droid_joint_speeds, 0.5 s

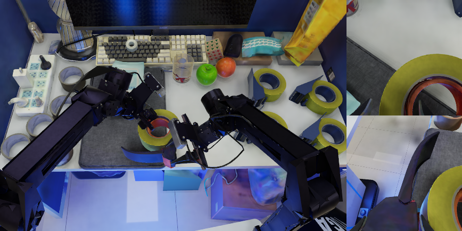R joints 13 95 67 -55 -54 -81, 277 -104 138, -11 81 -58, 99 11 -4, 44. L joints -36 122 108 -39 21 22, 416 -66 151, 23 -63 -74, -91 -41 7, 44. Camera -14 -3 858, 49 -15 -86, -20 -98 6

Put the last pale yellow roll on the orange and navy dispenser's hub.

[-0.03, -0.02, -0.03, 0.05, 0.00, 0.05, 1.00, 0.01, -0.53, -0.54, 0.12, -0.15, -0.14, 0.05]
